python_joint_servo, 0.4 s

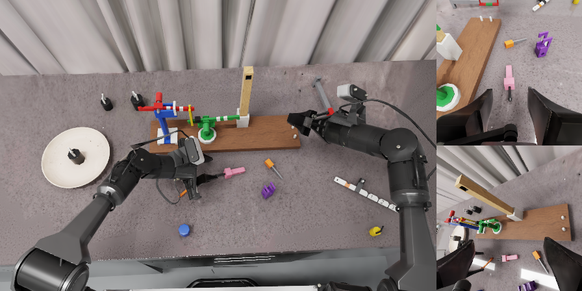R joints -8 78 -75 49 59 -17, 373 -206 229, 62 54 -57, 13 -79 -61, 90. L joints -20 91 -63 -55 45 91, 316 27 90, 22 -71 -67, -97 -22 -9, 45. Camera 2 9 852, 45 -1 -89, -3 -100 0
right.servo_j([-0.132, 1.369, -1.312, 0.862, 1.027, -0.298])
right.gripper.move(0.090)
left.servo_j([-0.357, 1.594, -1.107, -0.962, 0.789, 1.586])
left.gripper.move(0.045)

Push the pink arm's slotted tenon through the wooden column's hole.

left.servo_j([-0.346, 1.672, -1.052, -1.152, 0.768, 1.707])
left.gripper.move(0.046)
